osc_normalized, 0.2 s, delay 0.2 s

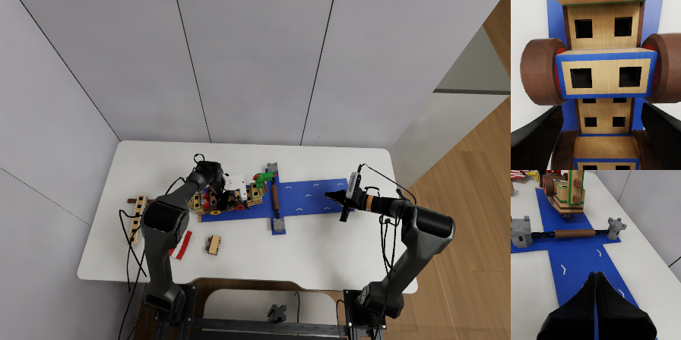R 356 -211 114, 37 83 -41, 93 -29 24, 0. L 364 160 69, 4 -16 -99, -99 -16 -1, 83. Camera -82 42 1089, 48 1 -88, 2 -100 0

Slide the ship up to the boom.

[0.000, 0.000, 0.000, 0.000, 0.000, 0.000, 1.00, 0.001, 0.004, 0.003, 0.002, 0.006, -0.005, 0.00]
